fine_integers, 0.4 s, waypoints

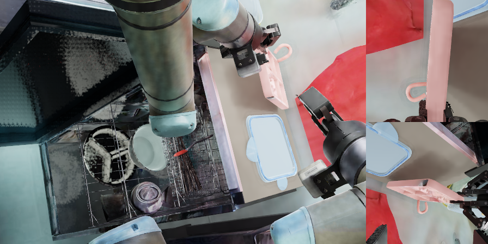R 375 -236 940, 83 -1 -55, 3 100 2, 88. L 575 -159 811, 70 -63 -34, -25 22 -94, 17. Camera -143 136 1222, 64 -35 -68, 36 -65 67
37527,-23584,93979,403,21540,80,8759,57529,-15852,81053,-9140,20502,-14493,1706

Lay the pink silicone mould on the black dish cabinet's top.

37528,-23584,93983,403,21540,80,8760,59377,-17231,78410,-9213,20621,-14302,5
